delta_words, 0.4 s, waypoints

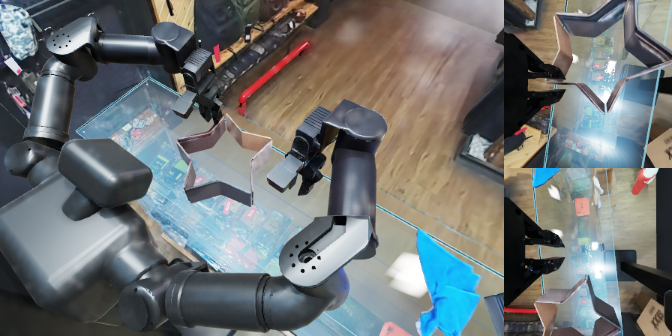R 127 703 383, -1 100 0, -75 -1 66, 25. L -138 766 692, 5 99 11, -88 -1 47, 25. Camera 890, 0 84 54, 100 0 0

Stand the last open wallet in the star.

R right 0 open 1 L left 68 up 96 away 8 tipaway 1 tipright 1 open 1
